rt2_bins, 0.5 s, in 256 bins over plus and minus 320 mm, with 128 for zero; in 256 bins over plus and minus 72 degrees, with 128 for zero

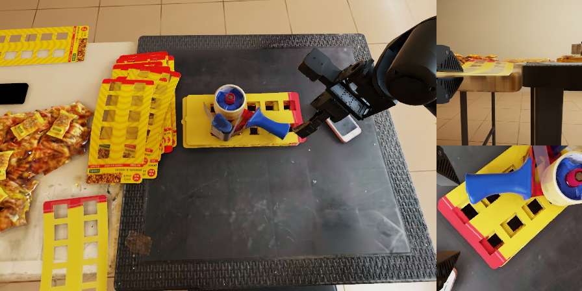R 539 -78 81, 19 21 -96, 78 -63 2, 89. L 50 517 -10, 99 9 -11, -11 -1 -99, 7. Camera 190 172 749, 39 -2 -92, -4 -100 0

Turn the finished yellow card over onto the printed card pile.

0 128 90 121 140 121 104 35 128 128 128 128 128 128 255
